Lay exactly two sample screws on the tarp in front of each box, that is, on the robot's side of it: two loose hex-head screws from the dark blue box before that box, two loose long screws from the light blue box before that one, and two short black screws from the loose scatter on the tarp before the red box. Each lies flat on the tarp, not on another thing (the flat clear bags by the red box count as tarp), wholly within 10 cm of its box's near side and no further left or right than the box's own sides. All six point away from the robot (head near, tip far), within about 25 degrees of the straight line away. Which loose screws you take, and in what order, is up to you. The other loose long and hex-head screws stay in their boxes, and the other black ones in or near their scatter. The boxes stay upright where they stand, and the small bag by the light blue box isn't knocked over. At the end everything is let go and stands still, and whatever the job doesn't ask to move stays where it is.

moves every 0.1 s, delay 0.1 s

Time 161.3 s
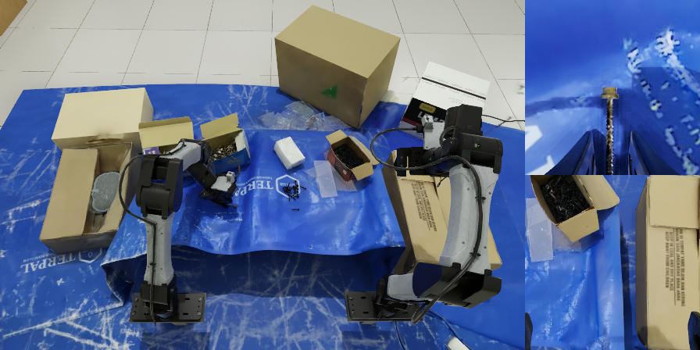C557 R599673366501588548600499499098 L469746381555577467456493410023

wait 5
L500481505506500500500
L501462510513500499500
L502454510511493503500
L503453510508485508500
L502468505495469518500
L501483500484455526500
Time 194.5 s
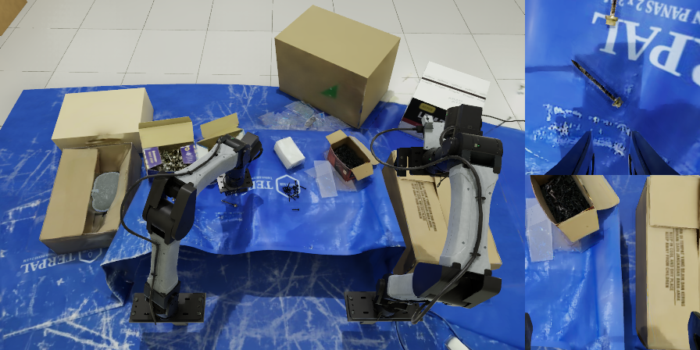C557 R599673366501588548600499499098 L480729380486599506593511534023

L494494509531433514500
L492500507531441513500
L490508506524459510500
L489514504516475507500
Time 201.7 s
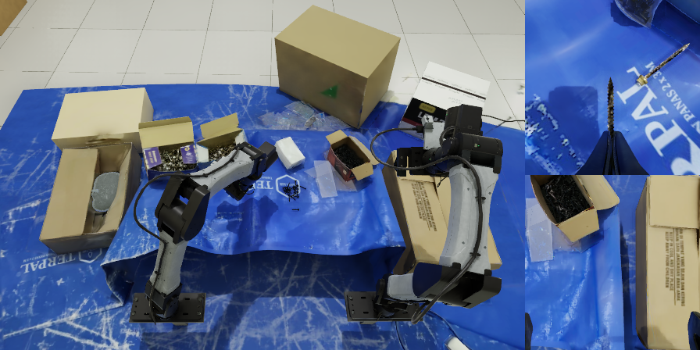C557 R599673366501588548600499499098 L478728386462590523558503582003

L499479519497540497500
L501485522500545498500
L502487521501548500500
L504487522503549501500
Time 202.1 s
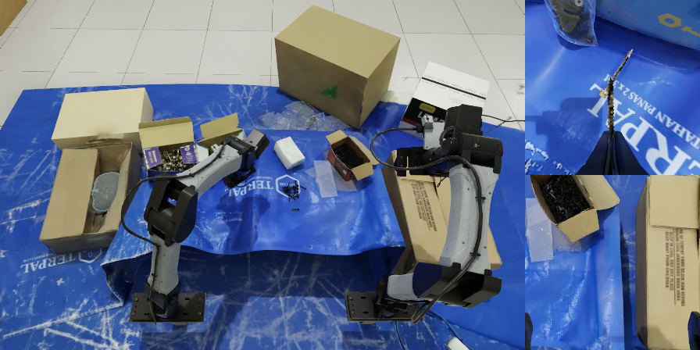C557 R599673366501588548600499499098 L479724395479591536586499551003

L504486523505549503500
L503506515502539504500
L502525509498528505500
L501529501497517504500
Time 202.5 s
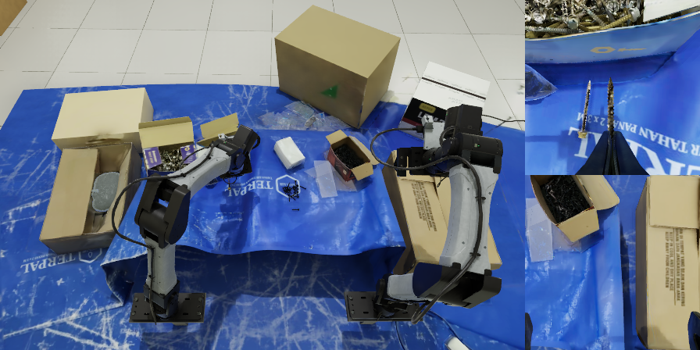C557 R599673366501588548600499499098 L480726401493589545598499518003

L501527500497510502500
L499521499497505501500
L499516501499503500500
L499509501
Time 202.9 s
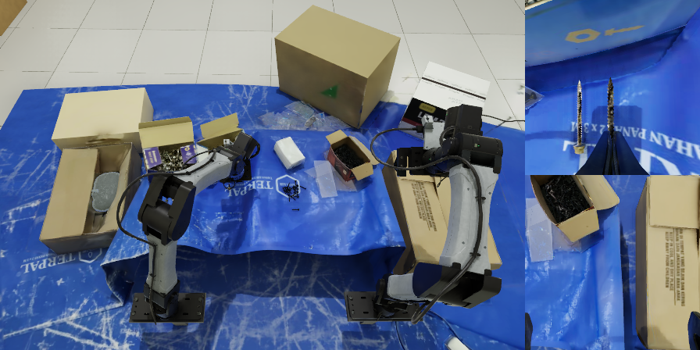C557 R599673366501588548600499499098 L480734401495590544600502507003

L498505500
L499501500
L499500501
hold
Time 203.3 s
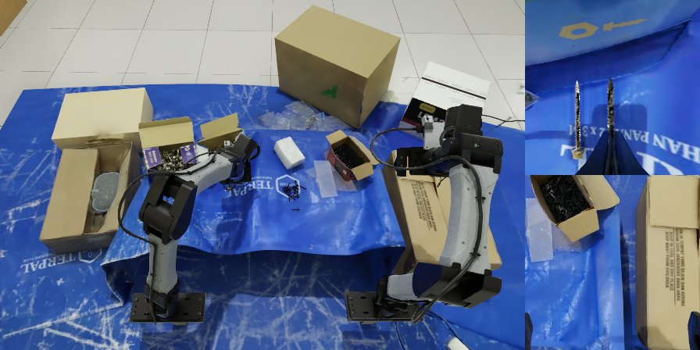C557 R599673366501588548600499499098 L480736401495590543600502506003

hold
hold
hold
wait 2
L500502502
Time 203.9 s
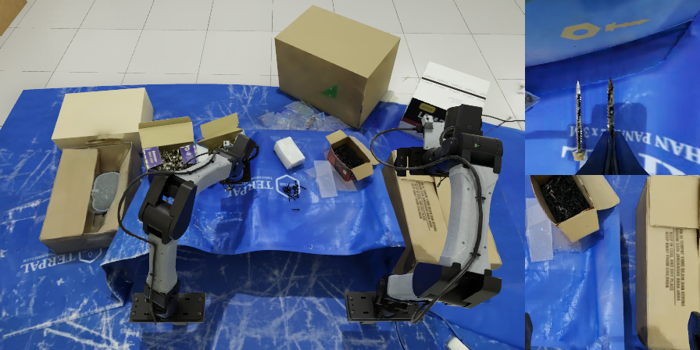C557 R599673366501588548600499499098 L479736401496590543600502506003

L500505503
L500505502
L499508500499500502500
L499509500
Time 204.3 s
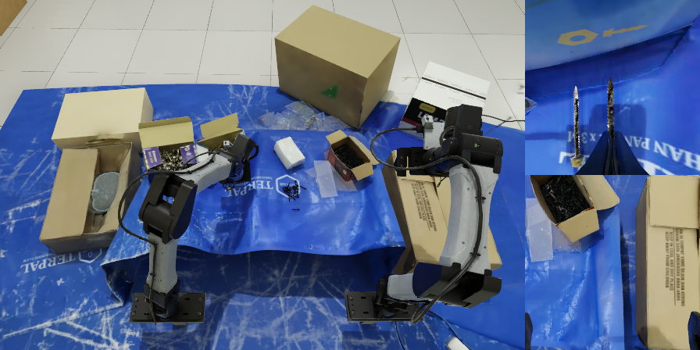C557 R599673366501588548600499499098 L480737402496590544600501506003

L499508501
L499509500499499502500
L499509499498499502500
L498509499
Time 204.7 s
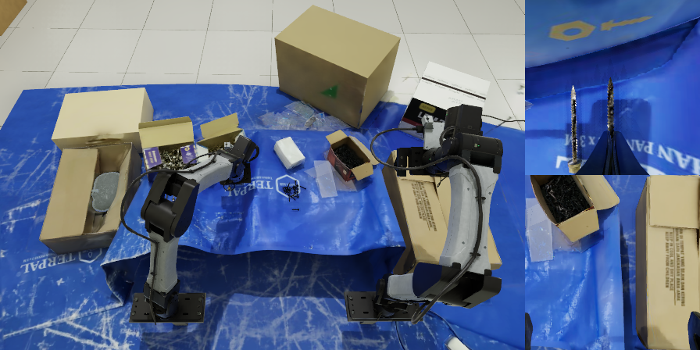C557 R599673366501588548600499499098 L480740402496590543600502506003

L499508499498499502500
L498508499
L499508499498499502500
L499507499
